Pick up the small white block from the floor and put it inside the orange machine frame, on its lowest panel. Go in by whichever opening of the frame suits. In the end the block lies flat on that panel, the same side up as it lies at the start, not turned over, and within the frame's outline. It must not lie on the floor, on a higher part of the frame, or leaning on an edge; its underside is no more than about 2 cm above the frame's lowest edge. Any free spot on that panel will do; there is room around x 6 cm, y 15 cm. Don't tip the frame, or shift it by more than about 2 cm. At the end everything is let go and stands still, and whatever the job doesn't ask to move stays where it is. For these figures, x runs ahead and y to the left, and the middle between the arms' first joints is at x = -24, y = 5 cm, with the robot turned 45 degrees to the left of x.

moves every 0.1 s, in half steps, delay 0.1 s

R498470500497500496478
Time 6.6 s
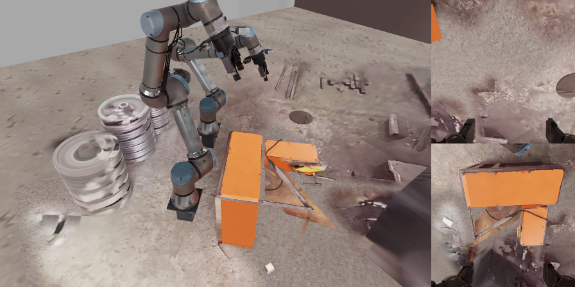C541 R526615476548587488521502598087 L585691623547588490521500598087

R498438502495500495478
R496408503492500491478
R497390505490500491490
R493378507490500489485
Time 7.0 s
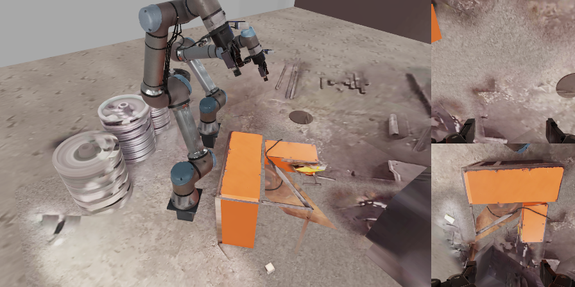C541 R526608476549586486522503598073 L585691623547588490521500598087

R493376507490500489500
R493402505492500491500
R479408518485500482500
R467412532476500476500
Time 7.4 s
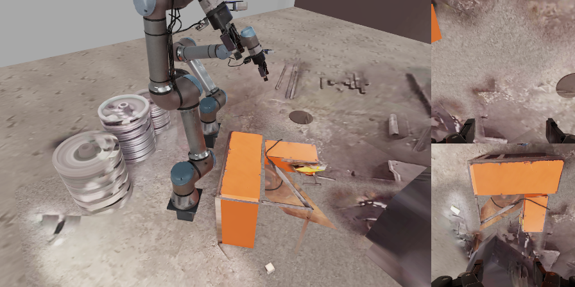C541 R525594477553583483522506597065 L585691623547588490521500598087

R449406547468500467500
R437396559463500462500
R428396567460500458500
R422396576458500456500
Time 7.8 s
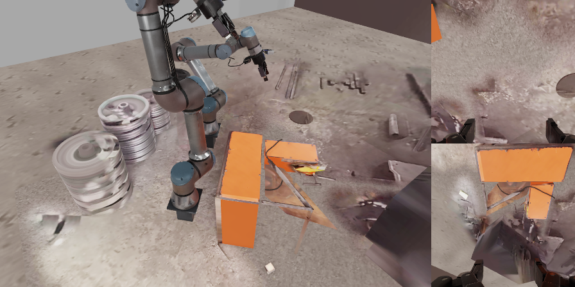C541 R520583481563573474523514596065 L585691623547588490521500598087

R430400569458500456500
R441402559456500457500
R448404551456500455500
R454408542456500455500
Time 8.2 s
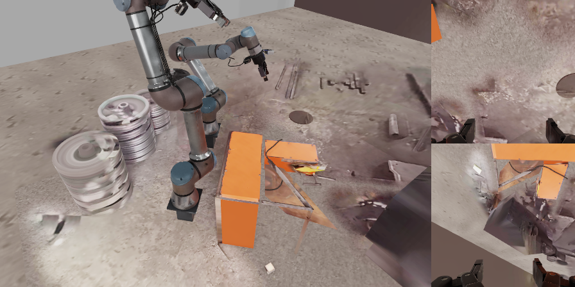C541 R511570490575555463527526593065 L585691623547588490521500598087

R467432532468500465500
R477454522478500475500
R488474512487500486500
R493488505495500493500
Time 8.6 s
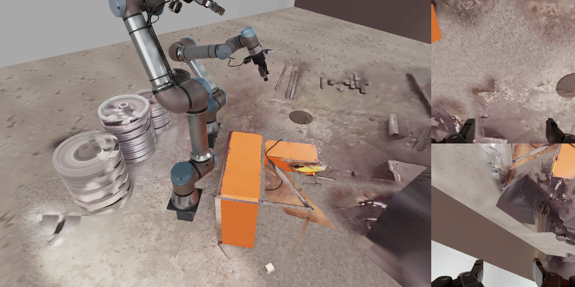C541 R507561494582536456532536588065 L585691623547588490521500598087

R498494502
hold
hold
hold
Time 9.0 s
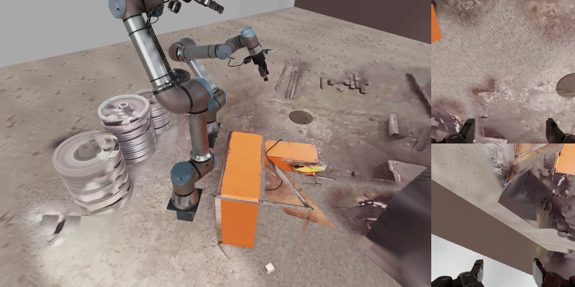C541 R506560494583534455532536587065 L585691623547588490521500598087

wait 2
R493506509502498500500
R474520539510490498500
R443544581522480498500
R400572626538468496500
R348602668552456497500
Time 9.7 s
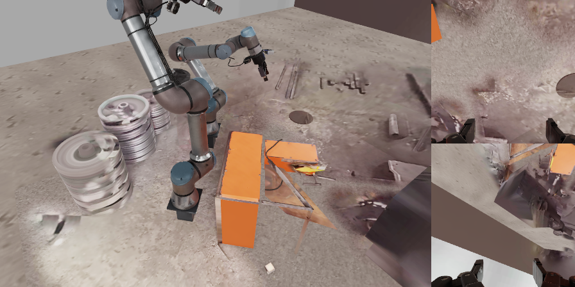C541 R503563500585535462528531591065 L585691623547588490521500598087

R365588640544462499500
R324610649555456503500
R279630647562450508500
R312610615552460507500
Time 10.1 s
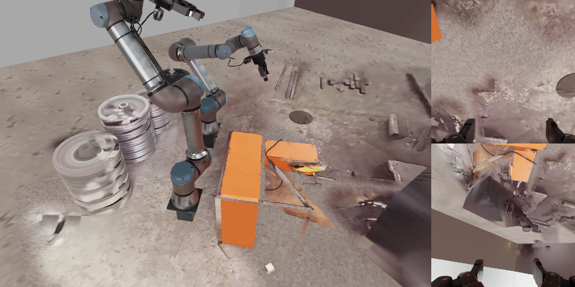C541 R485575519590541486511510599065 L585691623547588490521500598087

R267632610559452514500
R322600575545464513500
R280624565552458522500
R242644547558454529500
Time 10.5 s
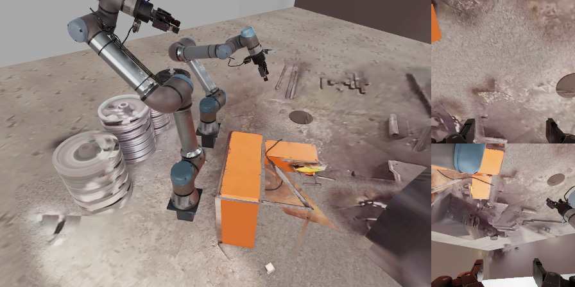C541 R463588530589545509495490599065 L585691623547588490521500598087

R286620530547462525500
R262634510550460530500
R261638488546460535500
R311610483535468529500
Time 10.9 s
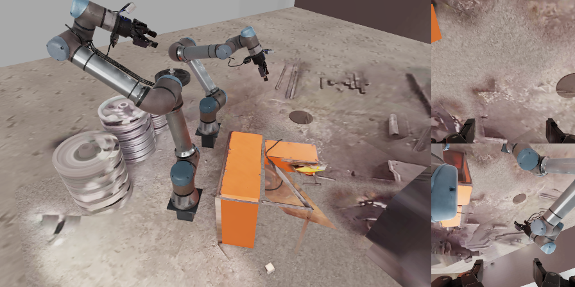C541 R432605535578550537479465591065 L585691623547588490521500598087

R314610468534468531500
R339598462527472530500
R368580463522478525500
R408556473515484518500
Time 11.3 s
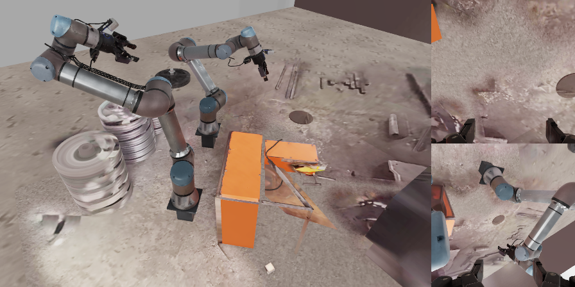C541 R413616532567553552474452583065 L585691623547588490521500598087

R442536481510492511500
R470520489505496505500
R483510495
R491506497
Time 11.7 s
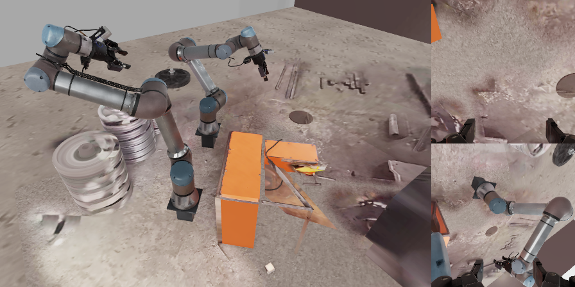C541 R404621529562554558473446580065 L585691623547588490521500598087

R494504499
R496502501
hold
hold
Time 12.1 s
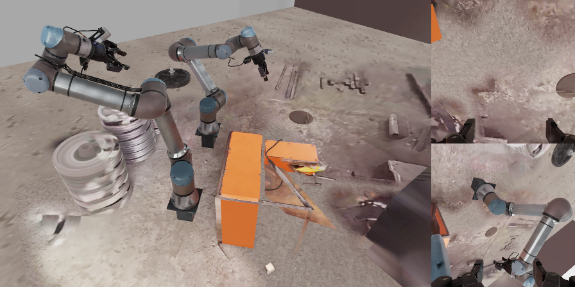C541 R404622529561554558473445579065 L585691623547588490521500598087

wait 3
R497506494500500502500
R476522480502498510500
R448546456506496521500
R412578424508492535500
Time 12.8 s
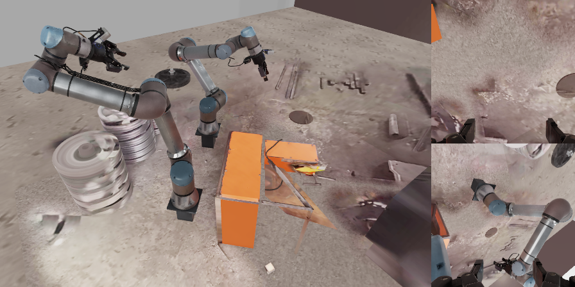C541 R403623529560554558473445579065 L585691623547588490521500598087

R379610384510490549500
R352642342511488563500
R380618364507490552500
R369638327504492560500
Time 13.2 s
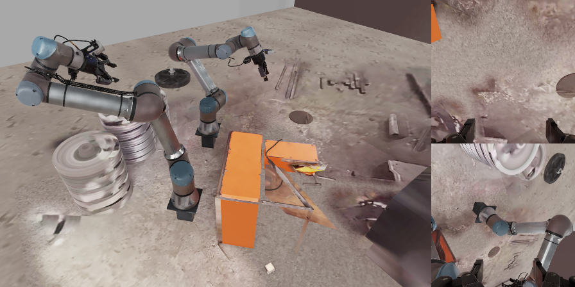C541 R390634517547562563481437576065 L585691623547588490521500598087

R365656288497492567500
R393628321495494556500
R391652273488494563500
R424614326490494546500
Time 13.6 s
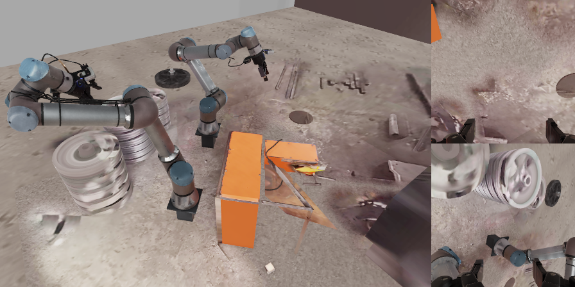C541 R373653493526572564497434575065 L585691623547588490521500598087

R423642272483494556500
R447608320485496541500
R450638261476496551500
R466606311480498538500
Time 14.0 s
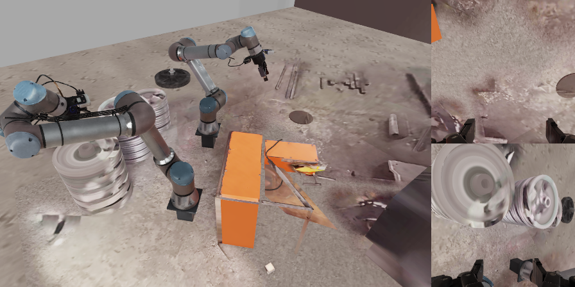C541 R365666472510579561507439579065 L585691623547588490521500598087

R476634250471498545500
R489604305475498535500
R506630247466500540500
R512600305472500529500
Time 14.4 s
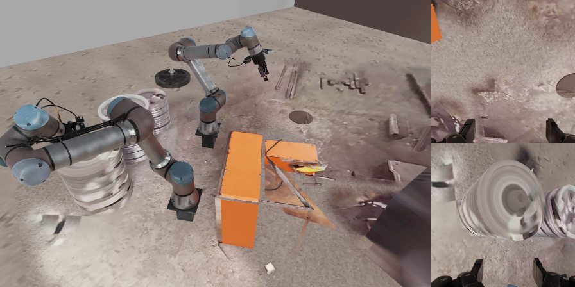C541 R361680446495585552516449585065 L585691623547588490521500598087

R533624253463500533500
R533594310471500523500
R558616265462500527500
R551588319471500519500
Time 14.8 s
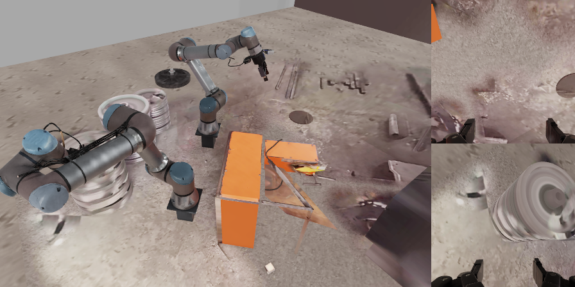C541 R363693419483590540522464590065 L585691623547588490521500598087

R577604284463500518500
R601612266456500518500
R587590309464500512500
R603592304461500511500
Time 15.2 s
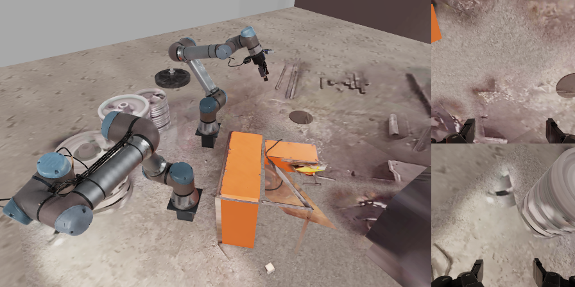C541 R372707391474594524525482595065 L585691623547588490521500598087

R610586319465500506500
R607578338466500506500
R592562373474500502500
R565544414482500501500
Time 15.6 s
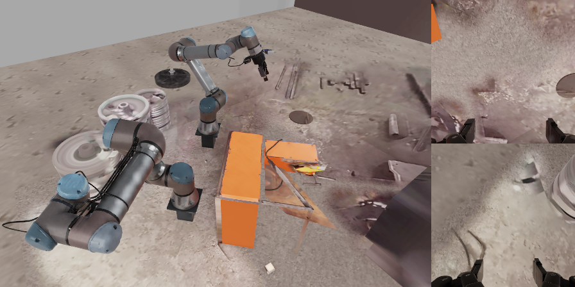C541 R383716372472595512525496597065 L585691623547588490521500598087

R540526451490500500500
R524516474
R512508488
R507504495
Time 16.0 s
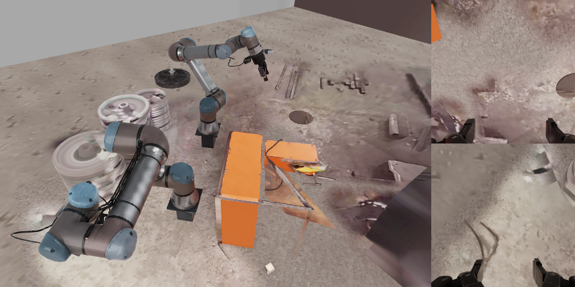C541 R389720364471596506525501597065 L585691623547588490521500598087

R506504497
R504502499
hold
hold
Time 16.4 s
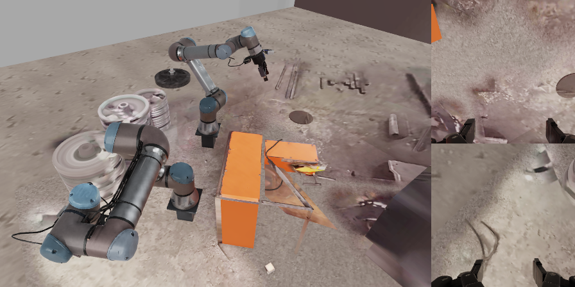C541 R389720364471596506525502597065 L585691623547588490521500598087

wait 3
R512510490500498498500
R554540457497492494500
R617588413493484485500
R701644369490474475500
R681628384490476477500
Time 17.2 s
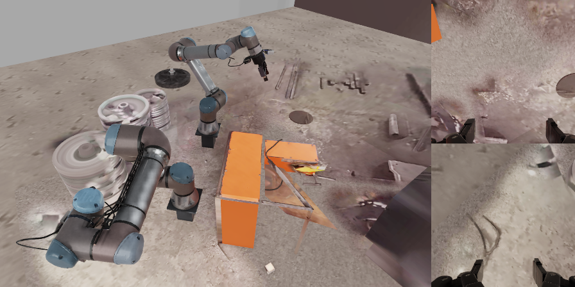C541 R395725359474596504522502597065 L585691623547588490521500598087

R754668370491468469500
R699628408492474477500
R780670404493466469500
R722632432496474474500
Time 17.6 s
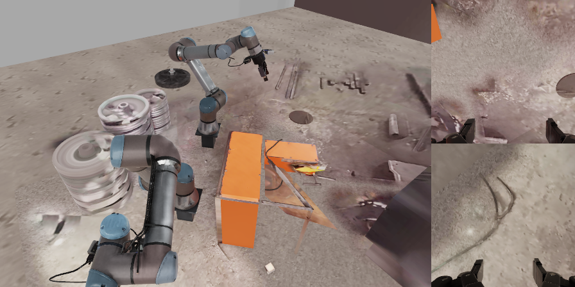C541 R421742344484599498511504599065 L585691623547588490521500598087

R669600453497480480500
R745640463499470472500
R695610475498476478500
R803666494500462465500
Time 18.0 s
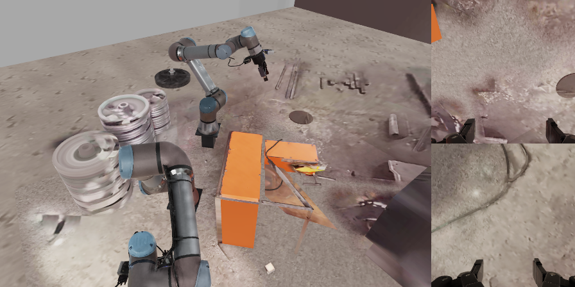C541 R451760336497600495499505600065 L585691623547588490521500598087

R744632504502470473500
R688600509503478479500
R755634542505468471500
R699606539504476477500
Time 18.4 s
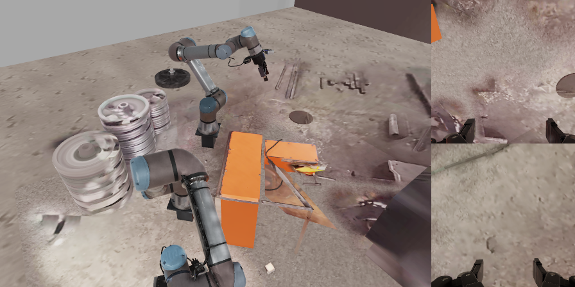C541 R477774336507600495489505599065 L585691623547588490521500598087

R789652587508462466500
R728620577508470472500
R671590564507476481500
R711614608512468474500
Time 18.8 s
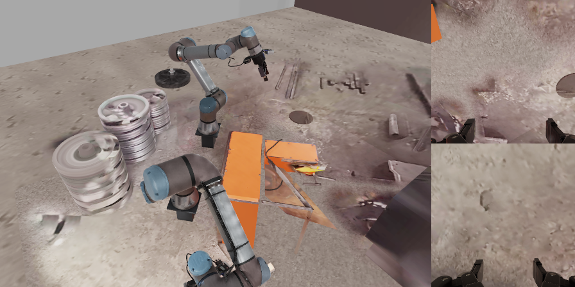C541 R506789343519598500477505597065 L585691623547588490521500598087

R661586588509476480500
R715618644516464473500
R666592620513472480500
R690608663516466475500
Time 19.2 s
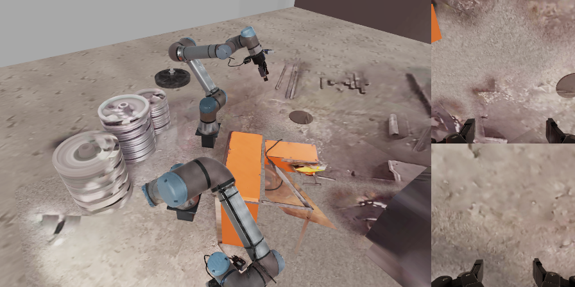C541 R528801355528596507466504594065 L585691623547588490521500598087

R639580627513474482500
R643588652515470481500
R627582653515472481500
R606568636514476486500
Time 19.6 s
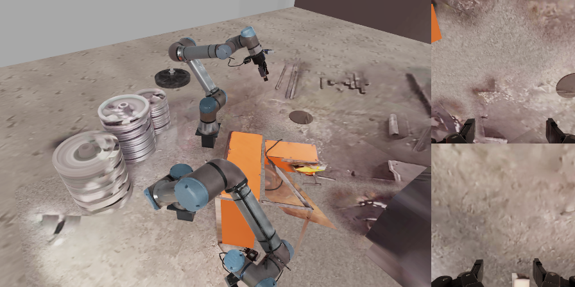C541 R549813374536592517453501588065 L585691623547588490521500598087

R574548601510482488500
R543530564507490493500
R522516535504494497500
R511508516
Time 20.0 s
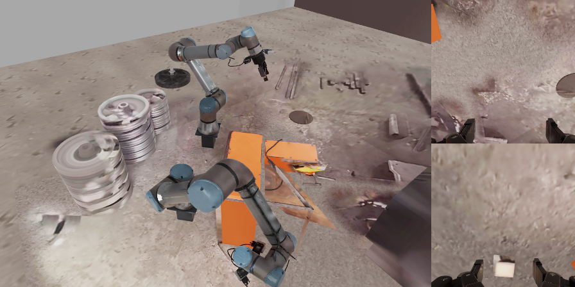C541 R558818386538589524447500585065 L585691623547588490521500598087

R505504507
R503502504
hold
hold
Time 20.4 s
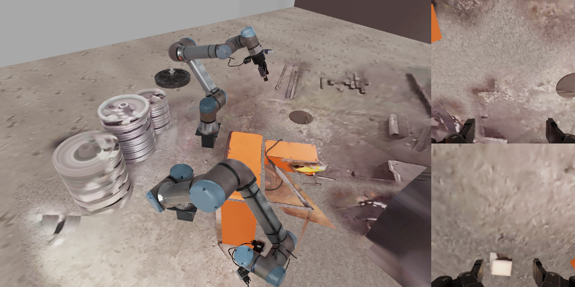C541 R558819387538589524447500585065 L585691623547588490521500598087

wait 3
R506504499503500493500
R512508502504500489500
R521510505508502485500
R519510505508502487500
R521512507510502484500
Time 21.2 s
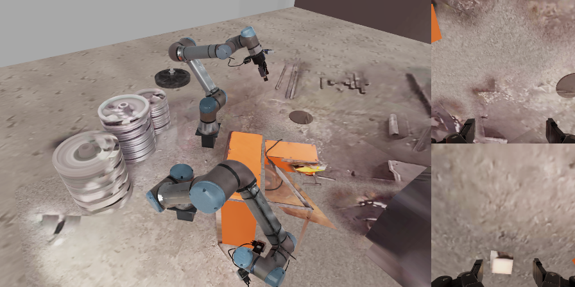C541 R560820387541587526447500585065 L585691623547588490521500598087

R523512506510502484500
R526514508511502484500
R521512507510500484500
R523512506510500484500
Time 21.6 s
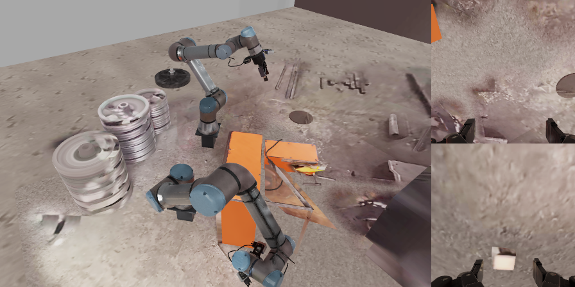C541 R563821388547584529447500585065 L585691623547588490521500598087

R523512506510500484500
R526514508509502482500
R521512507510502484500
R521512507510502484500
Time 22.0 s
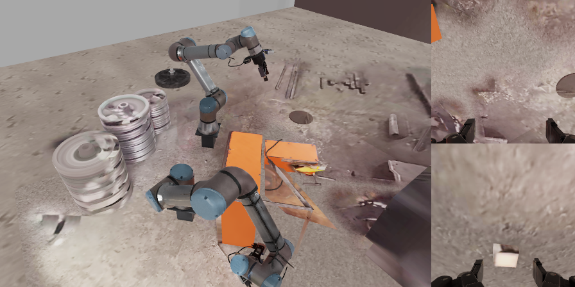C541 R566823389553578533448500585065 L585691623547588490521500598087

R523512506510502484500
R526514508511502482500
R521512507510502484500
R517516505511502482500
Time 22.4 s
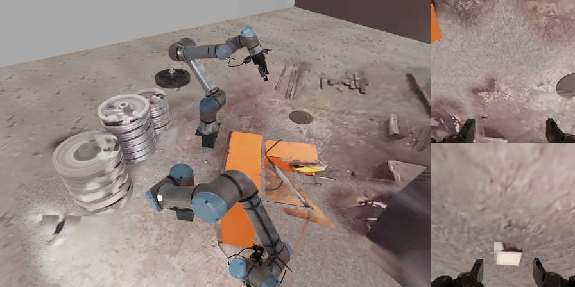C541 R569824390558574535448500585065 L585691623547588490521500598087

R515518504512502478500
R509514503511500482500
R506516501513500480500
R504516501513500480500
